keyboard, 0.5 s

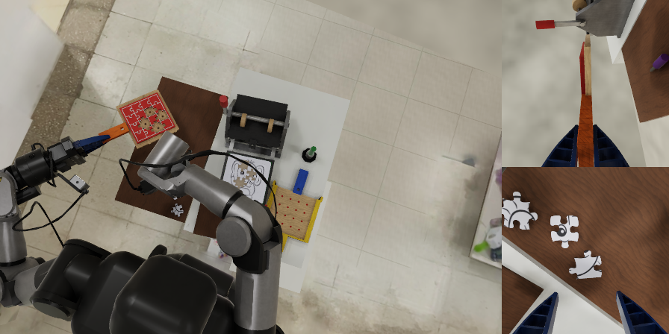R -199 1181 183, -1 100 0, -43 -1 90, 51. L -407 1073 277, 87 17 47, -15 99 -8, 12. Camera 1245, 0 98 18, 100 0 0

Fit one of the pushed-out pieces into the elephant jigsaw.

R> f17 s1 e3 L> x12
